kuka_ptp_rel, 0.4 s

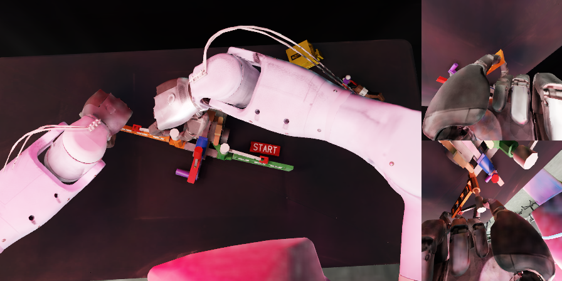R joints 104 -14 -27 72 -97 4 34, 422 81 172, -15 10 -98, -37 -93 -4, 16, tips -49 -76 197, -45 -100 197, -28 -75 101, -8 -76 93, 11 -84 84. L joints 83 -57 -8 98 -123 22 -9, 478 223 105, 11 25 -96, 94 -34 2, 7, tips -43 87 190, -42 101 189, -28 79 97, -7 80 91, 12 87 82. Camera 240 24 946, 20 -2 -98, -11 -99 0

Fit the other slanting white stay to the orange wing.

R: PTP_REL {A1 0.70, A2 0.96, A3 -2.44, A4 -0.57, A5 1.71, A6 -1.80, A7 -0.17}
R: GRIP(0.0)
L: GRIP(0.0)
